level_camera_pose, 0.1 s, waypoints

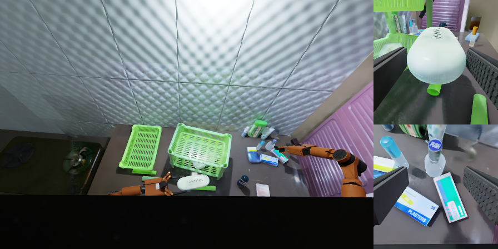R 549 832 445, -12 82 56, 98 0 22, 64. L -10 831 234, 97 16 18, 18 0 -98, 66. Base. Camera 944, 0 81 59, 100 0 0
R637708361488582556598500522064 L497708308597516518518500402066 B500500500

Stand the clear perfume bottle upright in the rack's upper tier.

R637709362488582556598500522062 L500708313597516519519500402059
